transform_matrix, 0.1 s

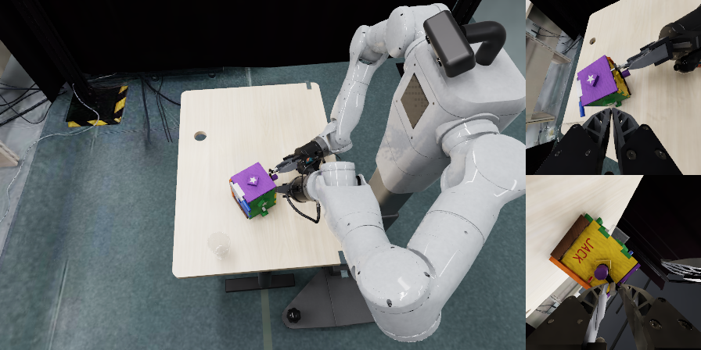R 333 -99 122, 89 46 -1, -31 59 74, 22. L 333 18 181, 43 -39 -82, -90 -13 -41, 0. Camera 428 470 1071, -4 -50 -86, -100 9 0
right matrix: -0.349 -0.307 0.885 0.333 0.657 0.594 0.465 -0.099 -0.669 0.744 -0.006 0.122; gripper: 0.022
left matrix: -0.047 -0.904 0.426 0.333 -0.913 -0.135 -0.385 0.018 0.406 -0.407 -0.819 0.181; gripper: 0.000

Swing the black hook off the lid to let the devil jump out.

right matrix: -0.353 -0.301 0.886 0.337 0.657 0.594 0.464 -0.098 -0.666 0.746 -0.012 0.121; gripper: 0.000
left matrix: -0.046 -0.904 0.425 0.333 -0.913 -0.134 -0.385 0.018 0.405 -0.406 -0.820 0.181
